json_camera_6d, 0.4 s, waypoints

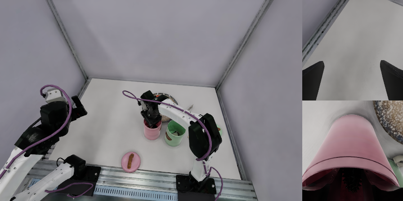R 7 143 812, -19 43 88, 79 -47 39, 30. L -385 40 646, -34 -49 80, 93 -33 19, 89. Camera 834, 2 -62 -78
{"right": {"position": [0.007, 0.143, 0.812], "rotation": [-0.581, -0.774, 0.251, 0.792, -0.466, 0.395], "gripper": 0.030}, "left": {"position": [-0.385, 0.040, 0.646], "rotation": [-0.170, -0.804, -0.569, 0.925, -0.329, 0.189], "gripper": 0.089}}

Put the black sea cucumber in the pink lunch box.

{"right": {"position": [0.002, 0.137, 0.810], "rotation": [-0.569, -0.790, 0.228, 0.797, -0.463, 0.388], "gripper": 0.000}, "left": {"position": [-0.385, 0.040, 0.646], "rotation": [-0.170, -0.804, -0.570, 0.925, -0.330, 0.189], "gripper": 0.089}}
